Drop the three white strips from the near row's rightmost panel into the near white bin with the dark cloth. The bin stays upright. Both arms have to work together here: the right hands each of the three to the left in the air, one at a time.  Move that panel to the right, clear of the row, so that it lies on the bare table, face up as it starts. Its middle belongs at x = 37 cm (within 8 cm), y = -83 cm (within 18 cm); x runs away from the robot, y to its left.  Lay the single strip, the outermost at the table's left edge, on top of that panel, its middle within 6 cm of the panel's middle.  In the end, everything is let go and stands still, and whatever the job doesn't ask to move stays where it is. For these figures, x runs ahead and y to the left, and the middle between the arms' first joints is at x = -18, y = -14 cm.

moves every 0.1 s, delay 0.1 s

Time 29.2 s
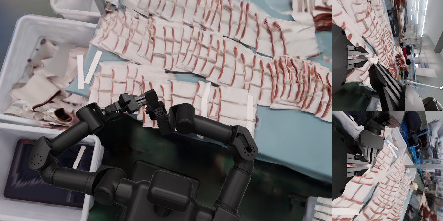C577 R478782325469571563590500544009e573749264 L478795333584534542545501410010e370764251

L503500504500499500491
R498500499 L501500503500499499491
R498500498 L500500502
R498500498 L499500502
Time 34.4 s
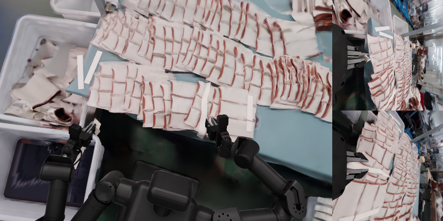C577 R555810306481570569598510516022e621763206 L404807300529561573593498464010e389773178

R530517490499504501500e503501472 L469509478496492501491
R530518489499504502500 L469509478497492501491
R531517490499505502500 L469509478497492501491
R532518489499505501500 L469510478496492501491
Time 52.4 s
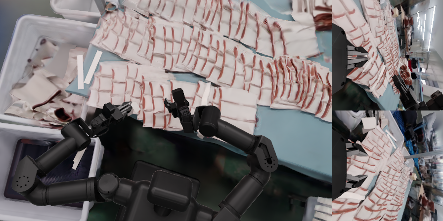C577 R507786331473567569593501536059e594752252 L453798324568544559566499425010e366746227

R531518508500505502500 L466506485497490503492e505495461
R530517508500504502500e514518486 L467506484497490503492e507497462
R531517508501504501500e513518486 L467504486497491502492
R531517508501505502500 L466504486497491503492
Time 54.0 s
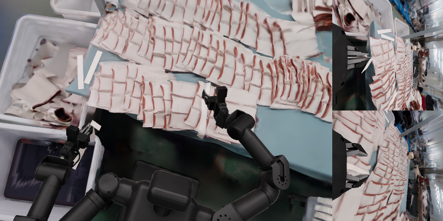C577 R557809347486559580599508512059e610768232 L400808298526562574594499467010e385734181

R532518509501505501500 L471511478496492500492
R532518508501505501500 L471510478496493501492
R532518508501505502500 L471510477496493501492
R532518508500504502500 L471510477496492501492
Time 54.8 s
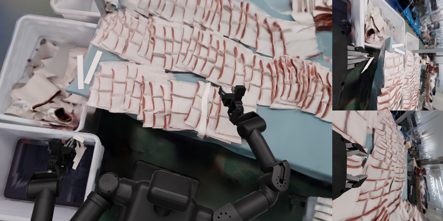C577 R583821355494555584599511500059e610774229 L377816281510570571599498487010e394731173

R531517509501505502500 L471511477496492500492
R531517509501505501500 L472511477496492500492e502491502
R531517509501505501500 L471511477496492501492e501490504
R530518509501504502500 L471511476495493501492
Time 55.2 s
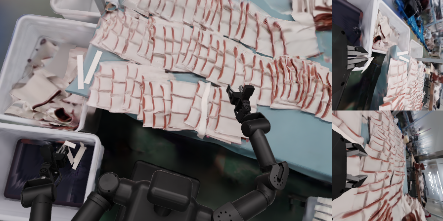C577 R596827359498552585599514494059e608777230 L365820272502574568600498499010e396729173

R530518509501505502500 L472511477495493500492
R528517507500505501500 L472511477496492500492
R522514506500503501500 L475510479496493500492
R514509504 L484507486497495500492e497494506
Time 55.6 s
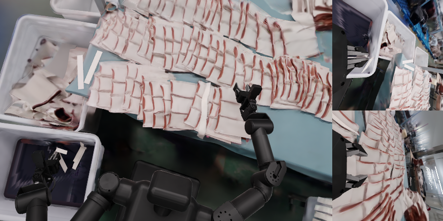C577 R607833363502551586598516488059e606779233 L354824263494577563600500509010e395728173

R510507503500502500500 L487505489498497500492e496492507
R509506503 L487506488498497500492
R508505502500501501500 L487506488498496500492
R506504501e496506501 L492504493
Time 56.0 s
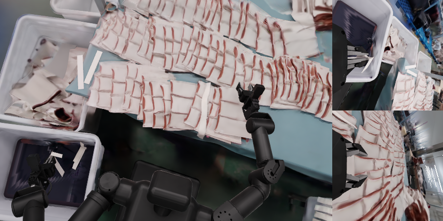C577 R612835364503551586598517487059e604780235 L348826259491579560599500515010e394726175

R503502501e496506501 L493503494499498500492e496494506
R501504500 L494503494e496492508
R502504500500501501500 L494504493498499500492
R501503500 L495503494498498499492
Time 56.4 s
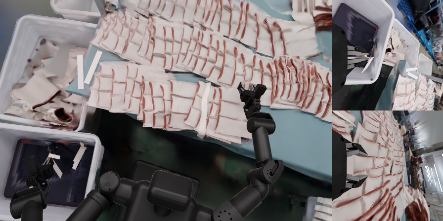C577 R614835365503550586598517486059e603781235 L345827257489579560599501517010e393725177

R501503500 L496502495
R500502500 L498501497
L498502497
L497502497499499500492e497494507
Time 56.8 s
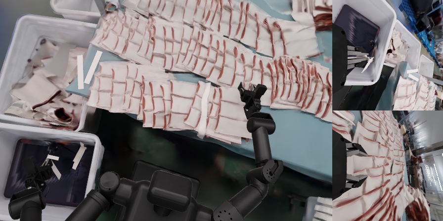C577 R614836365504550586597518485059e602781236 L343827255489580558598500519010e393724178

L496502497e496492508
L498502496
L499502497
hold
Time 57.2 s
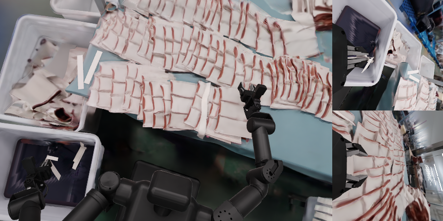C577 R614836365504550586597518485059e602781236 L342828255488581558598501520010e392723179

hold
hold
R501505504 L501500499500500500537
R501510507 L501500499500500500537
R502518513 L500500500500500500529
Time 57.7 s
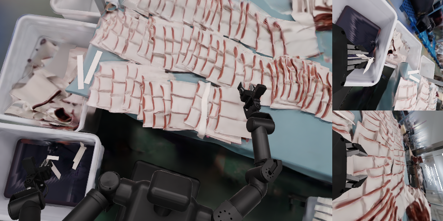C577 R614838366504550586597518485059e600782238 L342828255488581558598501520026e392723180

R504523518 L500500500500500500510
R503524512 Le498494506
R503521505 Le497493507
R504517497 L500501499
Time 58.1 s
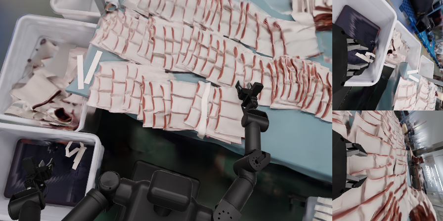C577 R614847371503550587597519486059e589784247 L342828255488581558598500519045e391722180

R502514493500502498500 L500500502
R503510486500503499500 L502501512501500500478
R501508481499503500500 L504501521501501500478
R501503478500504500500 L508502531502501500486
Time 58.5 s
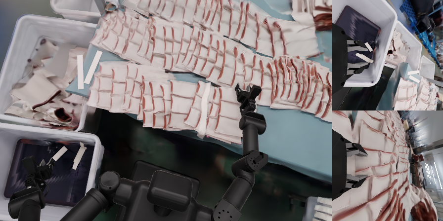C577 R615852367507550586597517482059e589787245 L342829257488581557598501520033e390722182

R499502478500504501500 L508502535502501500500
R499502477500504501500 L510502537502502500500
R500503476499504500500 L509502537503502500500
R499505476499504500500 L510502537503502500500
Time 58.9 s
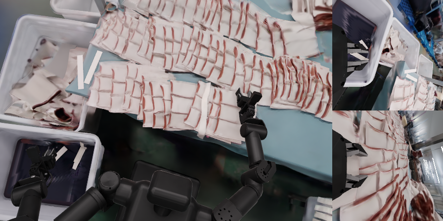C577 R616851359513549586595517475059e599789233 L345830270488580559598501519024e385724187

R499505477499504500500e510510475 L509503537
R499504482499503501500e506508481 L510502537502502500500
R499503487 L510502537502502500500
R500489493 L508503536502501500500e486516514
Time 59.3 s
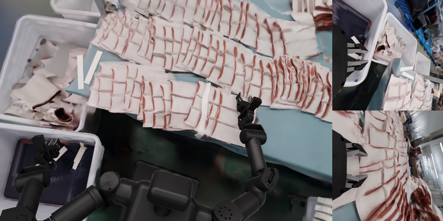C577 R616851352518549585594517470059e603791225 L348831284489578561599501517024e379728193

R500475497 L509503537503501500500e487518514
R499462500500499499500 L508502537503501499500
R497458501500497498500 L509502534502501499500
R498471501500497499500 L505501523
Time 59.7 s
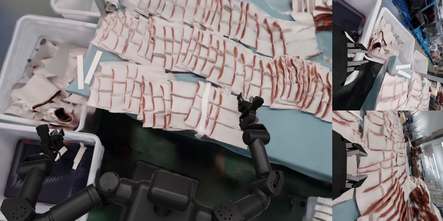C577 R615842350517551584594517471059e607788222 L351832297489577563599500516024e374734199

R493483498498493497520 L506502524502501500500
R486491492494487495520 L506503530
R482492491493484494514 L510503537502502500500
R482493491494484493500e506490498 L509503537502502500500e490518522
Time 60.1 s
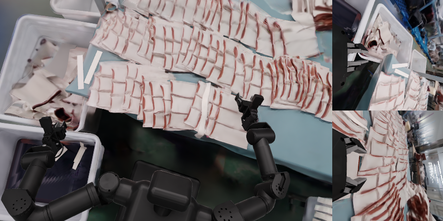C577 R611836348508555583598511483078e611782220 L354833308490575565599501515024e371738206

R480495490493483493500e504491499 L508506535502501500500e491520522
R481495490493484494500 L508507536503501500500
R482494491494484494500 L508512534
R482496490493483494500 L508515532501500499500
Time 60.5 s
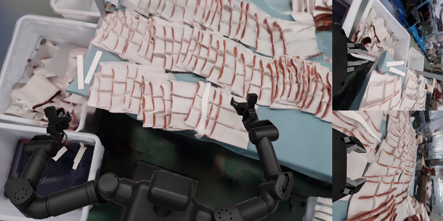C577 R602835344494564577600501507079e613778220 L356835322490574567599501513024e367745216

R482496490493483494500 L508516532502501499500
R482495491494484493500 L507516532
R481496490493484493500 L506516532
R480497489493483494500 L507515532501500500500
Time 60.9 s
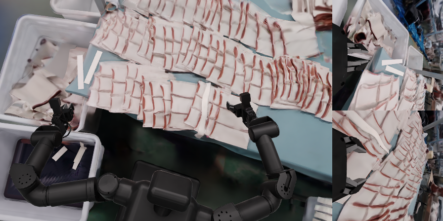C577 R595834340483571568596495528079e614773222 L358840334491573568599500512024e366750226

R480495491493483494500 L507516531502501500500e502515530
R481497490493483493500 L507517530
R480496491493483493500 L505512523
R480497489493483494500 L505509516501500500500
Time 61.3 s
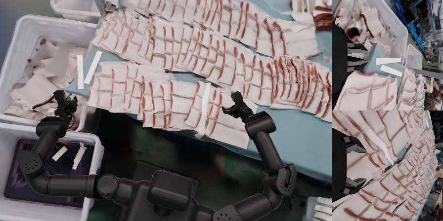C577 R586834335474581553584492554079e613768227 L361846348492571570599500512024e367755240

R480496490493483494500e495493511 L502506507
R481497490493483493500e494493512 L502504502
R479497490493483494500 L500503500
R481497490493484494500 L501503500
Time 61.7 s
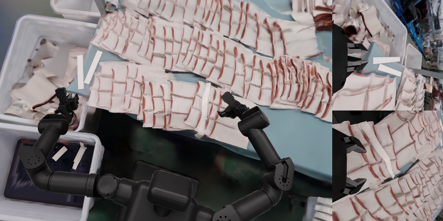C577 R577834330470588536566492574079e611765232 L361847351491571570599501512024e367756243

R482496490494484494500 L502503499
R483497491495485494500 L502503499
R488498494496490496500 L501503499
R490498496497492497500 L501502500
